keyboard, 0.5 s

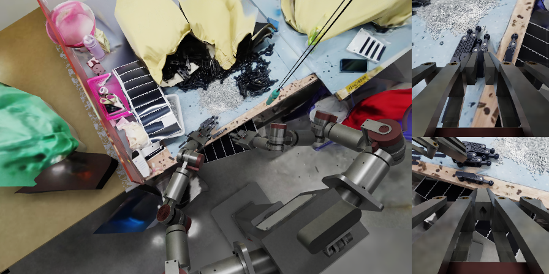R 142 1324 377, -43 82 38, 66 0 75, 0. L 13 1362 419, 34 74 57, 82 5 -57, 10. Camera 1406, 0 96 27, 100 0 0

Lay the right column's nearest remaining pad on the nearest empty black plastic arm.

L> f1 w2 x1
